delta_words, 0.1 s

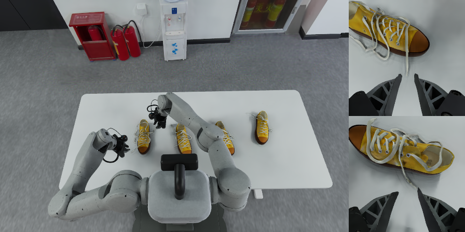R -144 1188 588, -34 93 -13, -34 1 94, 38. L -306 1177 435, 33 93 17, 46 0 -89, 26. Camera 1268, -2 87 49, 100 2 0

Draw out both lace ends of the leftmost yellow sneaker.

R down 1 away 1 tipaway 0 close 1 L down 1 tipaway 0 close 1
